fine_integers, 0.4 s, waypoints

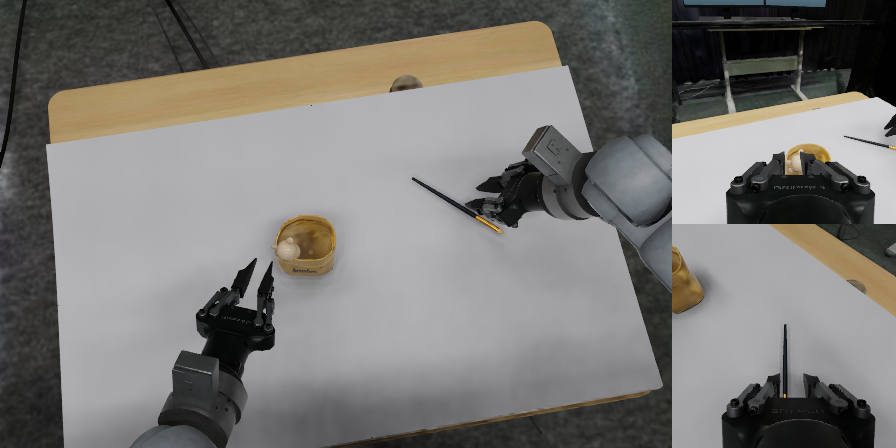R 477 -201 47, 35 36 -86, 72 -69 0, 27. L 397 103 151, 81 -37 -46, -40 -92 4, 19. Camera 97 63 1137, 32 -6 -94, -17 -99 0
47744,-20056,4737,-26191,-11218,-7125,2701,39677,10328,15118,24427,-4731,14786,1903

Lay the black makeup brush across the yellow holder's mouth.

47966,-19865,4245,-26149,-11336,-7059,2576,40833,16081,17049,25468,-4199,14139,1970
